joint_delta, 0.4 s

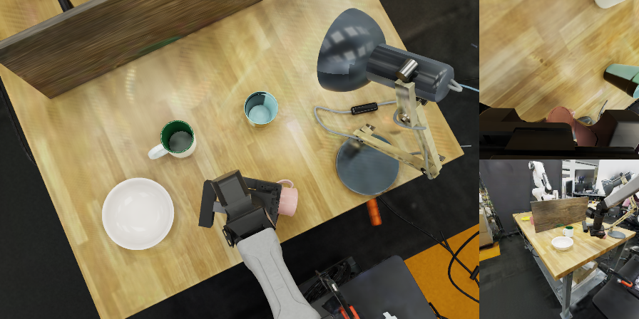R joints -4 122 83 -37 17 -57, 411 -111 63, 20 -31 -93, 75 -57 35, 54. Camera 388 -4 1135, 13 -7 -99, -48 -88 0

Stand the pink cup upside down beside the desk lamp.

R369398388767221703459
